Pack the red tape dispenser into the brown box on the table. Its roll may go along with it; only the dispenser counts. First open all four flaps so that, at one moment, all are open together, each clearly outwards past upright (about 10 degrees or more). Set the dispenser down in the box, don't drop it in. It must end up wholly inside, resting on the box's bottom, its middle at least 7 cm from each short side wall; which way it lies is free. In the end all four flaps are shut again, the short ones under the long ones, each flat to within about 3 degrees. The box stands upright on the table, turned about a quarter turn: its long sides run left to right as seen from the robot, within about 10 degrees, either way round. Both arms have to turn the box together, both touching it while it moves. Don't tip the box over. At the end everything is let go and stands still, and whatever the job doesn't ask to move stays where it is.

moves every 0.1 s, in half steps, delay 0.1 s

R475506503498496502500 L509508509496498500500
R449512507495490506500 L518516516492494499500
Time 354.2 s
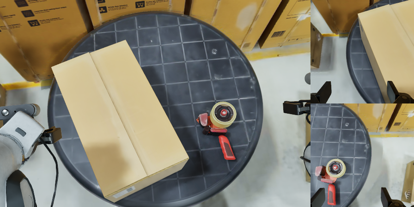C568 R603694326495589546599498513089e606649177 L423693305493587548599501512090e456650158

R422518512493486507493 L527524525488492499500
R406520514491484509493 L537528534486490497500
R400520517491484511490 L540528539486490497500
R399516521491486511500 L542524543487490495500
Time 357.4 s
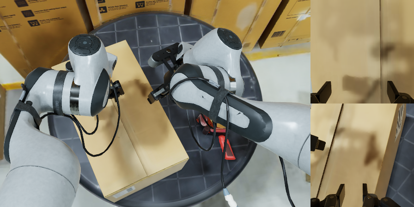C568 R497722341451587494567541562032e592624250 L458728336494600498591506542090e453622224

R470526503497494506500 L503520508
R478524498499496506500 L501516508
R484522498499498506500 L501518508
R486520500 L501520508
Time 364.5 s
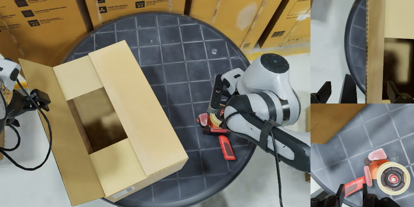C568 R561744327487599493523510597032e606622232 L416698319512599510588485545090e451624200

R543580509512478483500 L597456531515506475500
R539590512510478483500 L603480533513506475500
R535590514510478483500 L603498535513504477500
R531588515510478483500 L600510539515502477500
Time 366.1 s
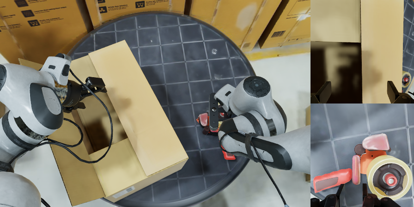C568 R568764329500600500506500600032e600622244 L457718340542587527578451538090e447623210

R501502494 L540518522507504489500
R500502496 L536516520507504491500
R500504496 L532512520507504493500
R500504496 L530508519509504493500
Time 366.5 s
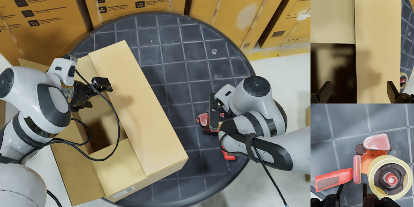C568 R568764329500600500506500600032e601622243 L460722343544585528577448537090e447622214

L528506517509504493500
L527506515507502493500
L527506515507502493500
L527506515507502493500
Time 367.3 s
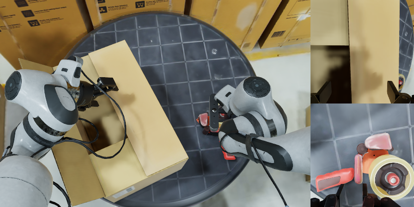C568 R568764328500600500506500600032e601622243 L464726345547583530576445536090e446622217

L513490507506502497500
L513490507506502497500
L515490506505502494500
L512492503504502496500
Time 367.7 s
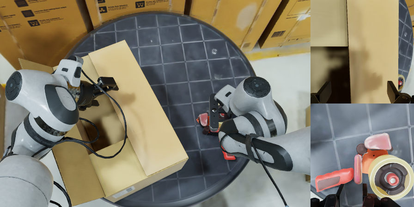C568 R568764329500600500506500600032e601622243 L465725346548583530575444535090e446622218

L508494503
L502496502
hold
hold
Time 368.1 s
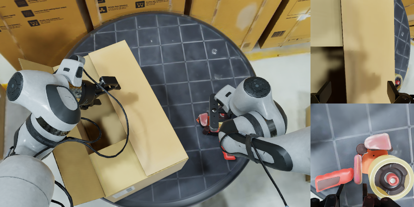C568 R568764329500600500506500600032e601622243 L466725346548582531575443533090e446622218

hold
hold
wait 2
R479516506 L512522503
R459532512 L521544508
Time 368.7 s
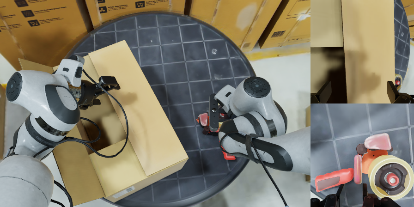C568 R567764329500600501506499600032e600623245 L466725346549581532574442533090e446622219

R444554514 L531568513
R438574517 L536586518
R452580515 L549572527
R468580517 L561552535
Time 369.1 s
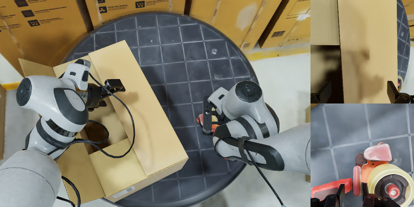C568 R561770329500600502505498600032e597623249 L471733348549581532574442533090e447622223

R480574516 L549498531
R486566515 L533452530
R489552513 L519418526
R489542511 L512402517
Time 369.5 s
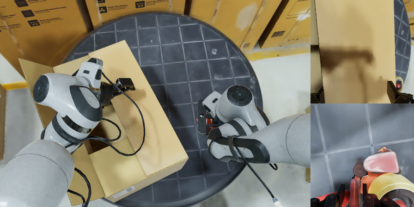C568 R561779330500600502505498600032e592625258 L477732352549581532575442532090e448623226

R489534511 L515394508
R489524509 L529394509496498504500
R489518509 L539402510495498510500
R489514509 L541418512493498511500
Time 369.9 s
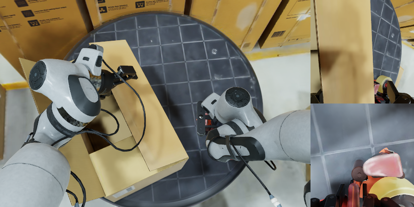C568 R560781330501600501505498600032e591626261 L481717355549581533575442532090e448622222

R489514509496502502467 L548434517492498515500
R489514507496502502467 L552446522492496519500
R489514507496502502469 L557458528491496523500
R491514507496500502483 L563464533491494523500
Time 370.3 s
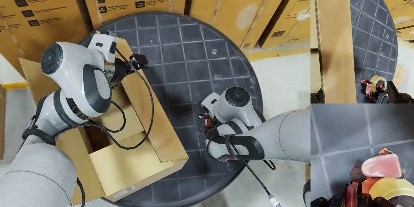C568 R560781330500600501506499600016e590627261 L491707357543584533578447533090e449622221

R491492507498498500483 L566476541489494523500
R491470507498498500483 L567486549489494523500
R512452515 L568502556489494525500
R533434526 L572512560491494525500
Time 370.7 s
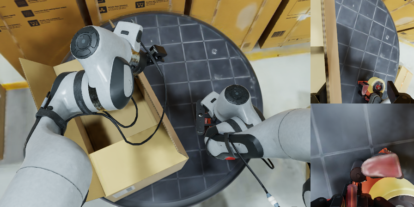C568 R560781331501600499506501600016e591626261 L502703361533589533583456534090e452623226

R549422531 L570518560491494523500
R571418536 L572528560491494523500
R584418537 L572534560493492523500
R581428533 L562534555494492521500
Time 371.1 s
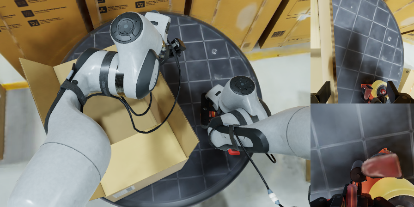C568 R567775336501600498507502600016e593625259 L514705367523592531587466536090e455624235

R558442520 L519514528498492520500
R533456510 L474494503502492520500
R516464502504494500490 L432474479508490523500
R508468499504494500490 L410462460511488525500
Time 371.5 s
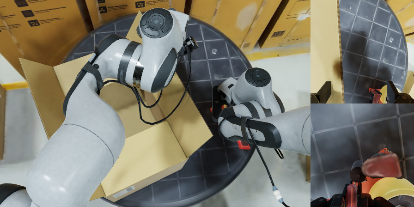C568 R573771338500600499508501600016e596625256 L518707370516593532589472536090e457626240

R508468499504494500490 L395464444513488528500
R508468499504494500490 L386470433513488528500
R508470499 L382492435515488528500
R508476499 L379512443515488528500
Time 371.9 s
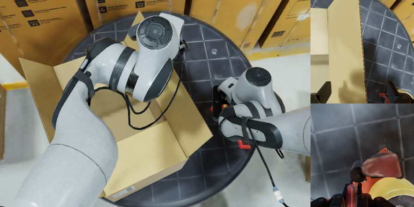C568 R573769339500600499506501600016e597624255 L507703363506592538591479536090e455624230

R510486497 L384536457515488526500
R510496497 L391552468516488524500
R508504497 L398560475516490522500
R504506500 L402562479516490520500
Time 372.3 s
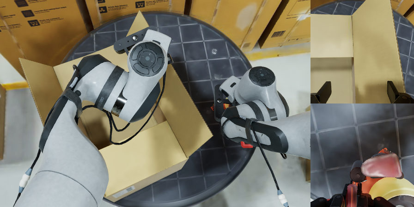C568 R574767338500600500505500600016e598623251 L493709358496590544591485538090e453622222

R500506504 L402560479514490520500
R497504506 L404556478514490520500
R497504506 L406552478516492520500
R497504506 L408552478516492520500
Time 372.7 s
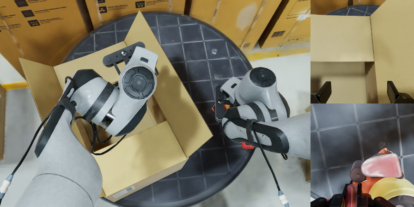C568 R574767337500600500505500600016e598623251 L480720356487586550591491539090e453622220

R497504506 L410550476516492520500
R497504506 L412552476514492520500
R497504506 L414554479514492520500
R497504506 L418554481514492520500
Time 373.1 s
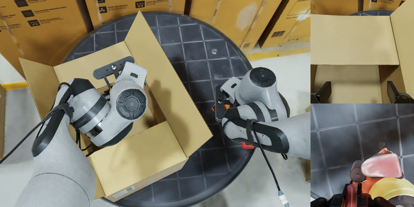C568 R574767338500600500505500600016e598623251 L470728354480582554591496541090e454622220

R497504506 L428562494512494515500
R498504504 L441570506509494511500
R498502504 L455580525505496507500
L467588541
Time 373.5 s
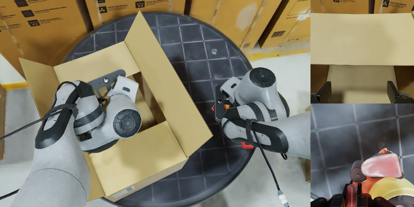C568 R574767338500600500505500600016e598624252 L459739352472577558590501543090e453623226

L471568565
L470544587
L476494578
L481454560
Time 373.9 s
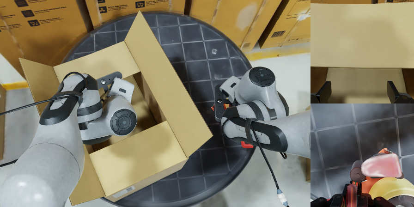C568 R574767339500600501505499600016e598624252 L456745359473578556590500543090e451624234

L483422542
L483400530
L479390524506500505500
L473388529504500504500
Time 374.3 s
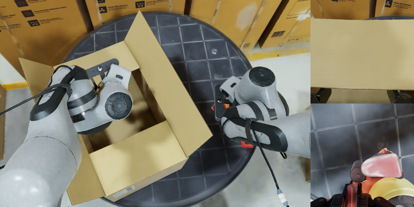C568 R574767339500600501505499600016e598624252 L456736365475579556590499543090e451624234

L468392537500498502500
L465404543496498502500
L460418552490498501500
L462430558486498500500
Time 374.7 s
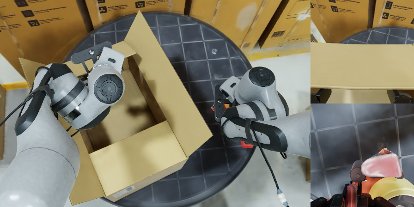C568 R574767339500600501505499600016e598624252 L452721370476579556591497542090e452623230

L461442566482498498500
L462456576480498496500
L463472586479498494500
L462484594479498494500
